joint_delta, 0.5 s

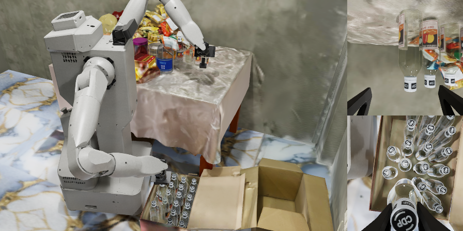R joints -27 -74 74 111 -12 -19 37, 330 -268 398, 0 41 -91, 100 0 0, 29. L joints -30 156 12 -114 3 50 82, 522 418 880, 8 87 -48, -100 8 -1, 79. Camera 525 -1473 1678, -9 82 -56, 99 11 0

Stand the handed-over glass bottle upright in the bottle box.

R506509506488508509494471 L494509475514548494479501
